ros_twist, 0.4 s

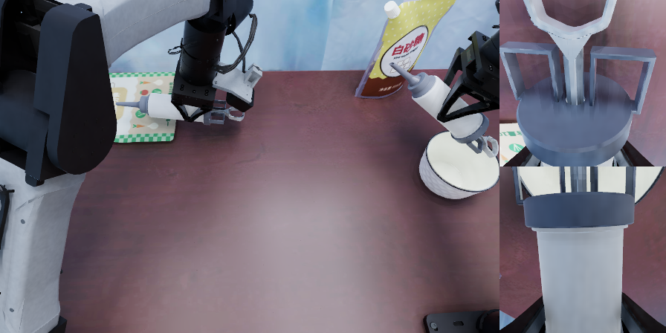R 308 -269 150, -4 30 -95, -91 38 16, 43. L 397 128 61, 5 23 -97, -99 11 -2, 43. Camera -11 56 535, 50 -5 -86, -6 -100 2

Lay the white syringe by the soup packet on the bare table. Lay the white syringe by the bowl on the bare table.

right_twist: {linear: {x: 0.019, y: 0.010, z: 0.010}, angular: {x: 0.00, y: -0.05, z: 0.03}}
right_gripper: {position: 0.033}
left_twist: {linear: {x: 0.000, y: 0.000, z: 0.004}, angular: {x: 0.01, y: 0.00, z: 0.00}}
left_gripper: {position: 0.032}
